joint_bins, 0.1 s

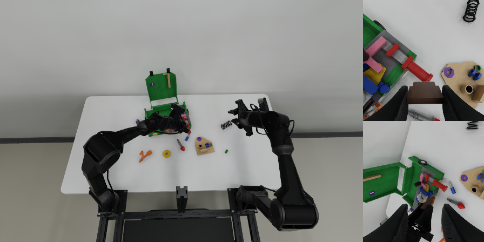R joints -1 64 -62 25 60 53, 281 -234 322, 56 36 -75, -67 -35 -66, 33. L joints -43 106 -70 -12 23 4, 337 -27 149, 36 -47 -81, -63 -76 16, 31. Camera -126 -9 991, 50 -1 -87, -2 -100 1

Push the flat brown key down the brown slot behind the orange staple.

127 129 128 129 128 127 86 129 133 117 136 144 105 0
